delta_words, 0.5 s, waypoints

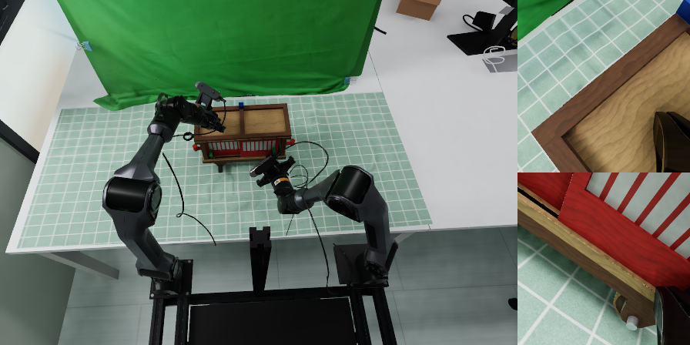R 43 875 531, -23 37 90, 78 -48 40, 0. L -131 750 597, 35 81 47, 80 0 -60, 0. Camera 951, 1 88 48, 100 -1 0

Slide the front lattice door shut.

R right 10 up 6 away 1 tipaway 1 cw 1 tipleft 1 L left 1 down 4 near 1 tipnear 1 cw 1
